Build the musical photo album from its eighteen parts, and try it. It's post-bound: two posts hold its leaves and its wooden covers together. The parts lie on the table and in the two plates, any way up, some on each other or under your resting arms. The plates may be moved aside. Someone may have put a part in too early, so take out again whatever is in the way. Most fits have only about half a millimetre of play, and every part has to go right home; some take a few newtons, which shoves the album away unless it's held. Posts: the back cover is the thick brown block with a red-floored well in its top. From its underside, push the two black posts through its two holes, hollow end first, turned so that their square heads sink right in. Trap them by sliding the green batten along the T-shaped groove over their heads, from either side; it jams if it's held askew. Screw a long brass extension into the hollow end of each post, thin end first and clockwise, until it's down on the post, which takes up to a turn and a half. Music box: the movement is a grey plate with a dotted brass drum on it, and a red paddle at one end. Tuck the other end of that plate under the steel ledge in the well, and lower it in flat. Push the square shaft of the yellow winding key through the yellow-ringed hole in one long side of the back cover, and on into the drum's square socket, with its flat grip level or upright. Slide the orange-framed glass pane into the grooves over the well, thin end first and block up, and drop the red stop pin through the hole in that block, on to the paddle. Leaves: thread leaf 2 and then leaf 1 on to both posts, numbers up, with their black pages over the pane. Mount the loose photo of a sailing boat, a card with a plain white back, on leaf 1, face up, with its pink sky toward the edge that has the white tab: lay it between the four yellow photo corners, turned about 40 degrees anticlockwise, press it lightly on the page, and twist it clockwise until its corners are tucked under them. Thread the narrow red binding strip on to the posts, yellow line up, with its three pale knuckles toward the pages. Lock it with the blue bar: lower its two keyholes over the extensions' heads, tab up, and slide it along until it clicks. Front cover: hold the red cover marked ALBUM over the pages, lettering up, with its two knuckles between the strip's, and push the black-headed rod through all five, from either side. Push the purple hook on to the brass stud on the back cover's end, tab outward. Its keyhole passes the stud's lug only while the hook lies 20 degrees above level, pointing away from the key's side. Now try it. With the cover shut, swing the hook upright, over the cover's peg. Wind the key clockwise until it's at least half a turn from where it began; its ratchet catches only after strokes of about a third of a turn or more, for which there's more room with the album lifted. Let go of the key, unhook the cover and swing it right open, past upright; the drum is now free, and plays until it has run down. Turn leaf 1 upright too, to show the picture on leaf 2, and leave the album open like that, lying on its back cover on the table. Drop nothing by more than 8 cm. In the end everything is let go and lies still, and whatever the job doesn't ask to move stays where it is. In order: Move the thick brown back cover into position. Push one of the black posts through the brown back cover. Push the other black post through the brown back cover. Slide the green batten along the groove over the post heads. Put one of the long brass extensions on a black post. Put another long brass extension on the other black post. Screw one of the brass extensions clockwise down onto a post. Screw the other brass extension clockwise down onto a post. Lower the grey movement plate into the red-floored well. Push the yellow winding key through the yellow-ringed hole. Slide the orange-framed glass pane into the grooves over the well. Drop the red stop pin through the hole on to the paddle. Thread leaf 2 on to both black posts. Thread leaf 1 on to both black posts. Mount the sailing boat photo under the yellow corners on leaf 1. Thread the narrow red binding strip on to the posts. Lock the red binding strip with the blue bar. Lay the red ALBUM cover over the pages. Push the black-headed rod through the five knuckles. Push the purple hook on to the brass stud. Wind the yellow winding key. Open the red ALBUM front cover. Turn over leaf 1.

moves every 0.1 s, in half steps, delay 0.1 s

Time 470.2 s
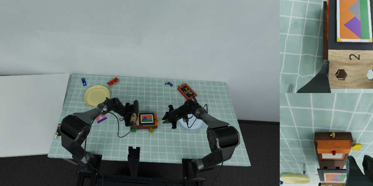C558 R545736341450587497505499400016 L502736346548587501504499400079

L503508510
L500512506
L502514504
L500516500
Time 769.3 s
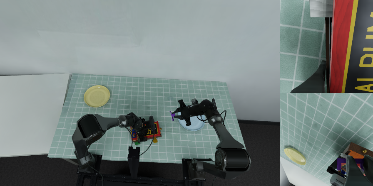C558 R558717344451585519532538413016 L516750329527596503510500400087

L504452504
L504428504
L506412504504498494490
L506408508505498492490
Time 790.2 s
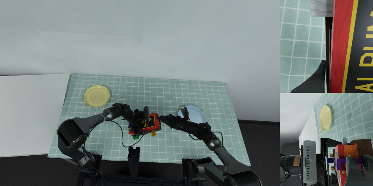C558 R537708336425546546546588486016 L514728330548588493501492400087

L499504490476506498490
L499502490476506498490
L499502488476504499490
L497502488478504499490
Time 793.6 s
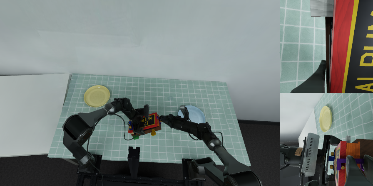C558 R537708336425547547546588486016 L515728330549585478495478403087

hold
hold
hold
R500498500502500500514
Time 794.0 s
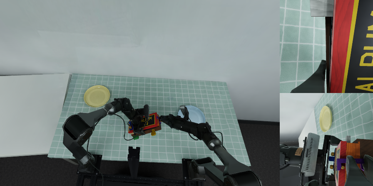C558 R537708336425547547546588486016 L515728329549584478495477403087

R500500500502500500506
hold
R506500508 L496504500
R509498511 L494504500
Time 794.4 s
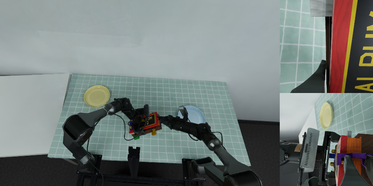C558 R536708335423546544546588487022 L516727330550584478496477403087

R509498511502506500500 L494504500
R509498511502506498500 L494504500
R509498511502506498500 L494504498
R509498511502506500500 L494504498
R522490503502506498500 L496504498
R536482494502506498500 L496504498
R548482491504504494500 L494504498
R552490493507502488500 L494504500
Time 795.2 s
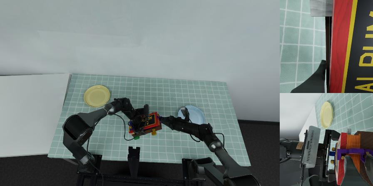C558 R538707333423546544546588487022 L516727330550584478496477403087

R550506503512498473500 L494504500
R547518513518494463500 L496504498
R544526523523492456500 L496504498
R540528532527490456500 L494504498
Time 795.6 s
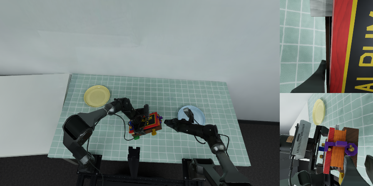C558 R544709330427554541557582494022 L516727330550584478496477403087

R541528540529490454500 L489504511500494504490
R541526546529490454500 L483504523498486504490
R539524548529490454495 L473504542498472506490
R539522548529490456495 L465504556499462508490
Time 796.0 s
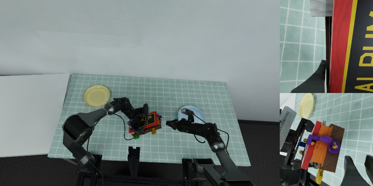C558 R548714332436565541574567511021 L515727331551584479500476403087

R537518550531488456500 L458504563499456508490
R537514550531486456500 L454506563499454508490
R535510552533484458500 L450506561496454506490
R533508554533484458500 L448506559496454506490
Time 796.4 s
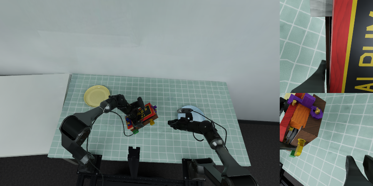C558 R551719335446572543584547528017 L509726341553584491524474406087

R532504556534484460500 L445506558496454506490
R532500558536484460500 L443506558498454506490
R530496558536482462500 L443504554498456506490
R526494559536482462500 L443504552498458504490
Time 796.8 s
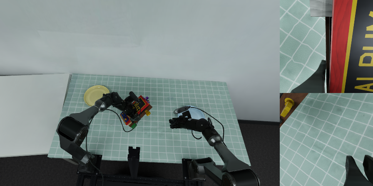C558 R554722340455577545586524545017 L502726351553585502548472417087

R522490559536480462495 L451504543500466504490
R520486561538480464495 L458504535500472504490
R518484561538480464500 L468504526502480504490
R516480561538480466500 L473504520502486504490
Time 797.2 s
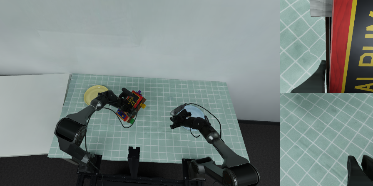C558 R556723344463578550580500560013 L495725357551585511564471429087

R510478562538478468500 L479506513502490506490
R508476562540478467500 L481506513502492506490
R504472562540476467500 L483506511502494506490
R502470562540476467500 L485506509504496504490
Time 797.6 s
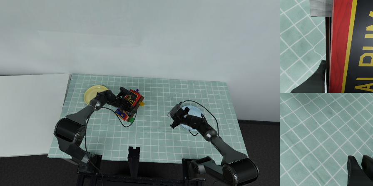C558 R556722350468577556567478570013 L494725359550585513568470433087

R496466562540476469500 L487504509504496504490
R492466561540476471500 L487504509504496504490
R488462559540476473500 L488504507504498504490
R486460557542474473500 L490504507504498504490
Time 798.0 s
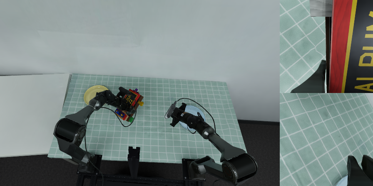C558 R554721355470573562549456576013 L493725359550585514569471434087

R480458557542474473500 L490506505
R477458556543472475500 L492506504
R471456552543472477495 L492504504
R469454550543472477495 L492504506
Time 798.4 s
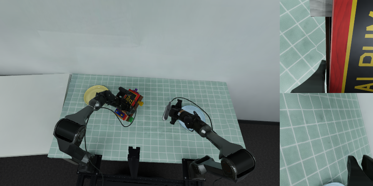C558 R550718359470567567526438574011 L492726359550585515569471434087

R463452548543472479500 L492504506
R461450547543472479500 L492504504
R457450543543470479500 L492504506
R454450539543470479500 L492504506
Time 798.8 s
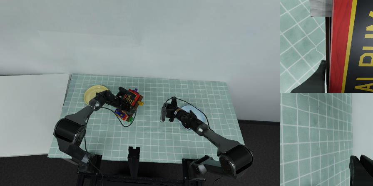C558 R544715363465561572503425566006 L492726359550585515569471434087

R452450535545470481500 L492504506
R450448533545470483500 L492504506
R446448529543470485500 L492504506
R444446528543470487500 L492504504
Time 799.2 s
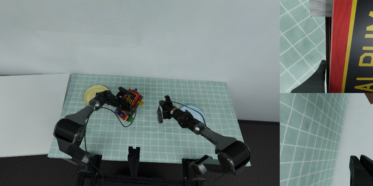C558 R535711365457552574478415548006 L492725360550585515569471434087

R441448522543470487500 L494504502
R439448518545468487500 L496504500
R437448512545468489500
R435448510546466491500
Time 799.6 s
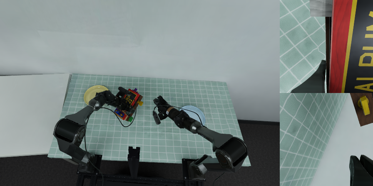C558 R527709365449545573463412529006 L492726360549586516570472434087

R436448506542468493500
R442450504538472496500
R452454503532478498500
R460458502528482502494
